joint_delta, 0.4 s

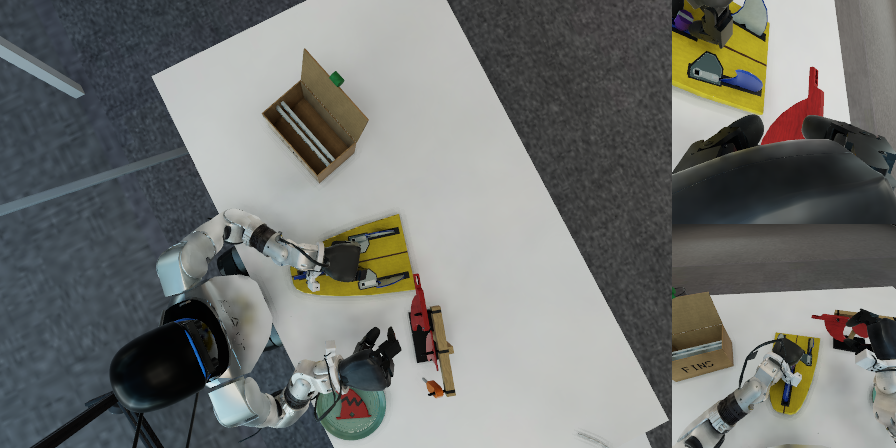R joints -2 -34 14 -46 -52 46 8, 315 -154 188, 67 47 -58, 69 -9 72, 31, tips -24 62 122, -24 106 122, -53 48 55. L joints -23 19 -46 -11 69 17 -30, 301 1 42, 4 -14 -99, 65 -75 13, 16, tips 23 69 120, 27 102 117, 58 47 55. Camera 298 64 1049, 2 4 -100, 92 -40 0

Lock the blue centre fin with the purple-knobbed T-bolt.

R500500500500500500500506t500500500i500500500m500500500 L442581512573359285603484t500500500i500500500m500500500
